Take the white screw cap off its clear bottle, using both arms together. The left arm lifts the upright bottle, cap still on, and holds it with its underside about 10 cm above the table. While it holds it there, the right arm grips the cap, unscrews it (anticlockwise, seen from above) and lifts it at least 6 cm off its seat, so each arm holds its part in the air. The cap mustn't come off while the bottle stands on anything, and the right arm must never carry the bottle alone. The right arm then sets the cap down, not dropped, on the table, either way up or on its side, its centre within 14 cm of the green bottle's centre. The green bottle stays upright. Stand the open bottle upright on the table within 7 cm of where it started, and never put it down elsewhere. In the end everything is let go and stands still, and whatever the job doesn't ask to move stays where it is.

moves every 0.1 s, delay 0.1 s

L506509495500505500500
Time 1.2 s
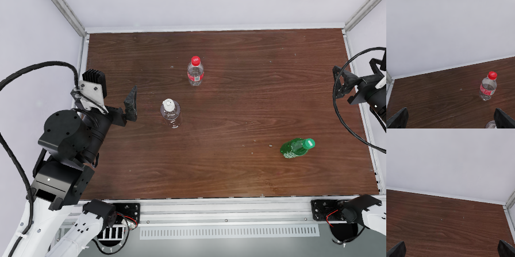C575 R596613324483534593598497519093 L449614312521526594597503477093

L512519491500510499500
L519529485500516499500
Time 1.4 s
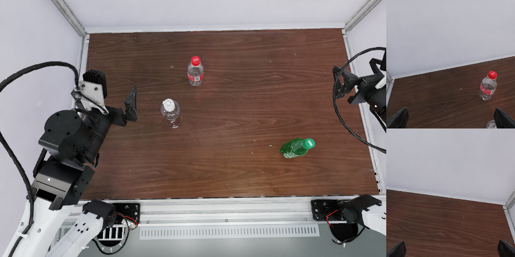C575 R596613324483534593598497519093 L450616312522527594597503476093

L524528482502520498500
L523514486505518497500
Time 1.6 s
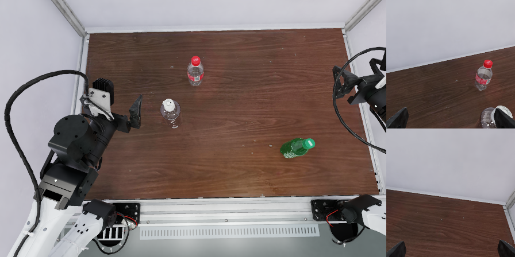C575 R596613324483534593598497519093 L452624309528532591595502470093

L524511486506520497500
L525511486506521497500
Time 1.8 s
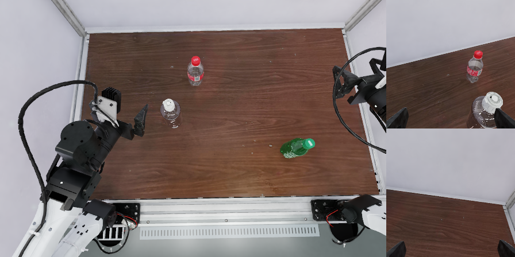C575 R596613324483534593598497519093 L455629307536533588593501462093

L521509487506518497500
L521510487506518497500
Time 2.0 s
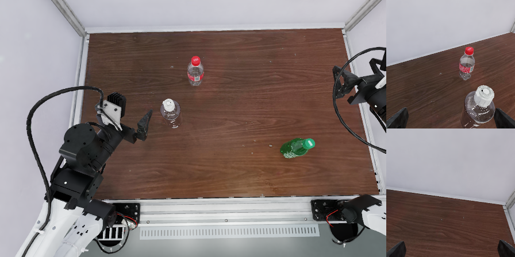C575 R596613324483534593598497519093 L458633305543533584589499455093

L519505488507516497500
L518504489507516497500
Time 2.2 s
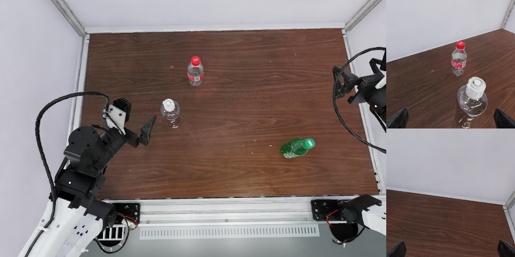C575 R596613324483534593598497519093 L460637303549533581586498448093

L516502490507514497500
L512496493507511498500
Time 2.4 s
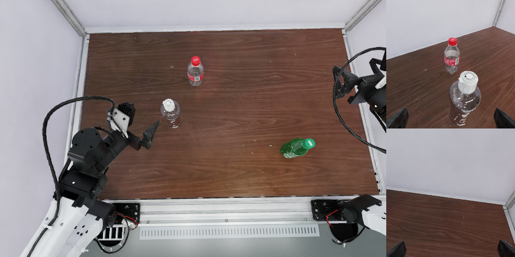C575 R596613324483534593598497519093 L462640301555532577582497443093

L510496495506509498500
L509496496506508498500
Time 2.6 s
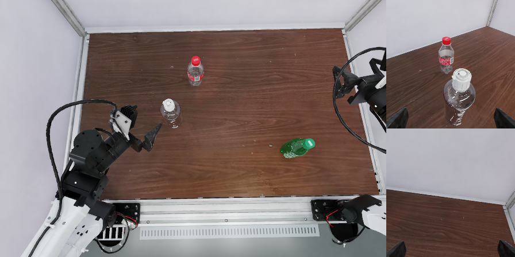C575 R596613324483534593598497519093 L464641300558531575580497439093

L508499496505508499500
L507502496504507499500
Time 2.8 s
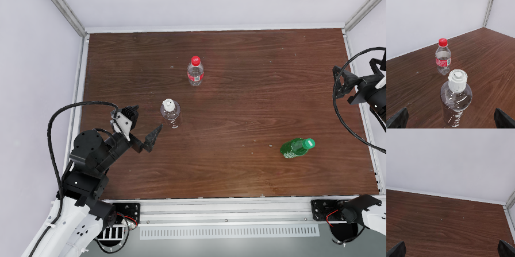C575 R596613324483534593598497519093 L465641299561530574578497437093

L507502496504507499500
L507502496504507499500
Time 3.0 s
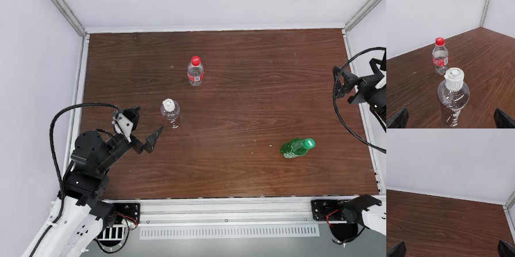C575 R596613324483534593598497519093 L466642299563529572576497435093

L506501497504506499500
L505498499504505499500
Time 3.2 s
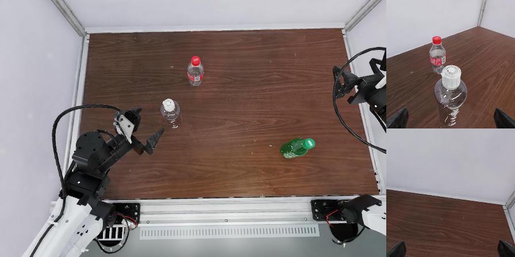C575 R596613324483534593598497519093 L467643298564529571575497434093

L503496500504503499500
L502496500503503499500
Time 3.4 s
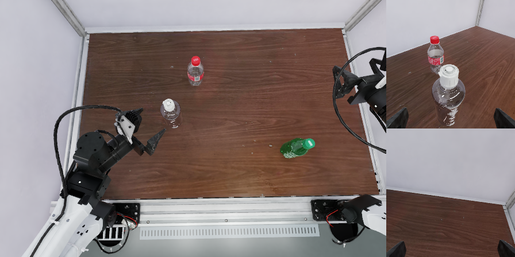C575 R596613324483534593598497519093 L467644298565529570574497433093

L502496500503502500500
L502496500503502500500
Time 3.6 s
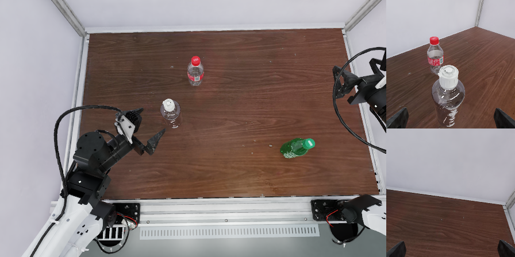C575 R596613324483534593598497519093 L467643298565528570574497432093

L501496500503502500500
L501497500503502500500
L501496500503502500500
L502496500503502500500
L502496500503502500500
L501496500503502500500
L501496500503502499500
L502497500502502499500
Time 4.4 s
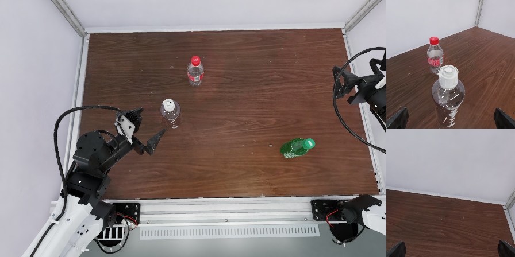C575 R596613324483534593598497519093 L467643298566528570573498432093

L501497500502502499500
L501497500502502499500
L501497500502502499500
L501497500502502500500
L501497500503502500500
L501497500
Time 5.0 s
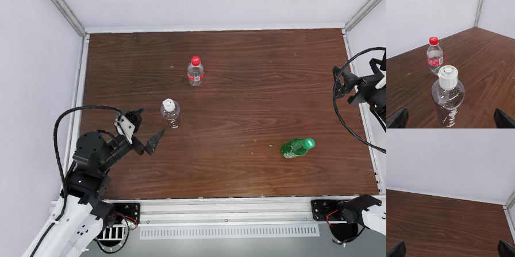C575 R596613324483534593598497519093 L467643298566528570573497432093

L501497501
L501497501
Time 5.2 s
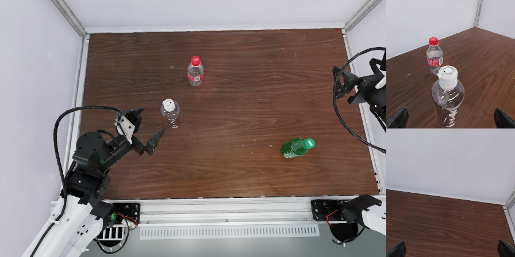C575 R596613324483534593598497519093 L467643298566528570573498432093

L501498500
L501498500
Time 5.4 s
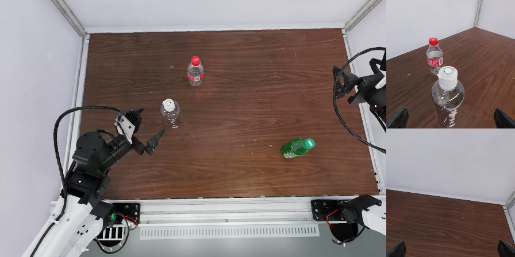C575 R596613324483534593598497519093 L467643298566528570573498432093

L501498500
L501498500
L502509504503503499500
L503521507503505497500
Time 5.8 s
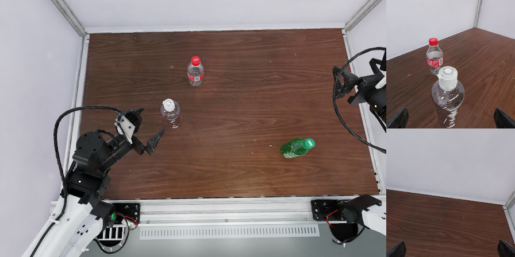C575 R596613324483534593598497519093 L467643298566527570573498431093

L504534511504507496500
L506535513506509495500
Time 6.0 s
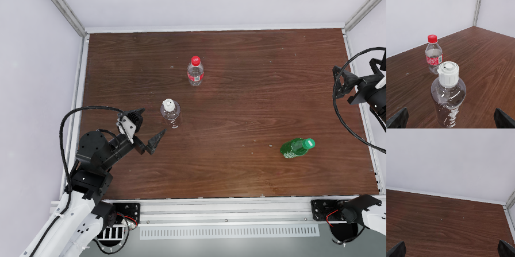C575 R596613324483534593598497519093 L467649299568528568572497430093

L508519511510509494500
L512510514514511493500
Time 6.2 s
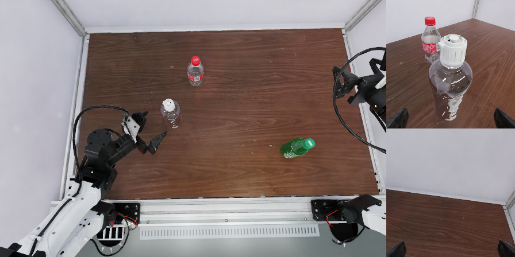C575 R596613324483534593598497519093 L467660300570531565570493429093

L516505517516512492500
L515502515515510493500
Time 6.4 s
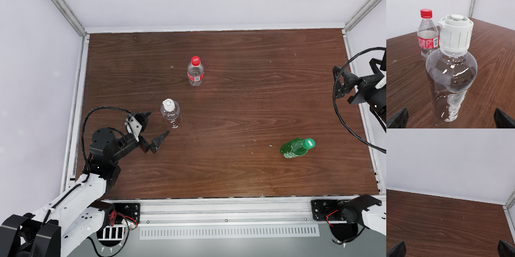C575 R596613324483534593598497519093 L469665302573528562566492426093

L519501516514510493500
L523492520516510492500
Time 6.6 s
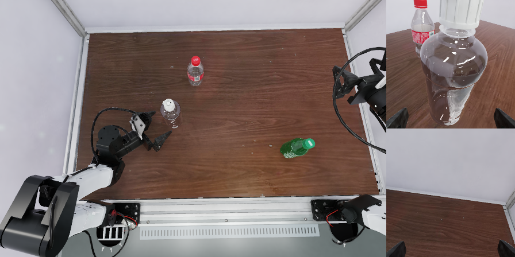C575 R596613324483534593598497519093 L470671304576526559563491423093

L527491523514510492500
L529492524512510493500
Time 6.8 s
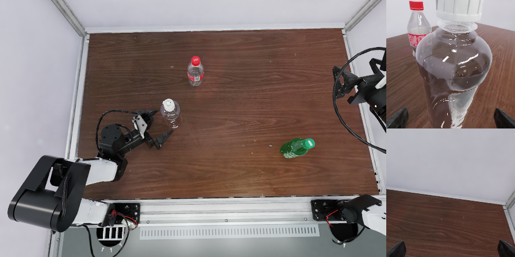C575 R596613324483534593598497519093 L472673307579522558560494420093

L526486517511509493500
L522486512508507494500
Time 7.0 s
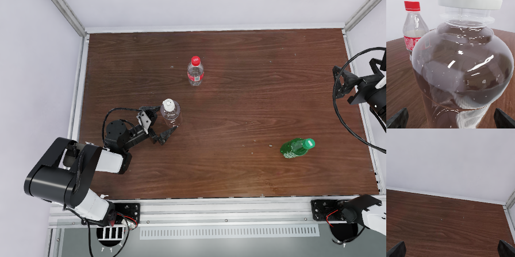C575 R596613324483534593598497519093 L476674310581518555557496418093

L514489506505505496500
L510491503503503497500
